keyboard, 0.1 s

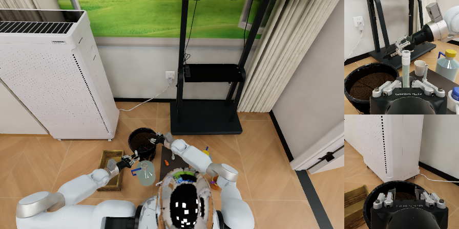R -146 1186 745, -73 42 53, 59 0 81, 45. L -206 1158 567, 61 42 68, 74 1 -67, 15. Camera 1549, 2 78 63, 100 -2 0

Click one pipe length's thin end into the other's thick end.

R> d6 r1 s4 e1 L> d5 w2 i1 q1 j1 x15
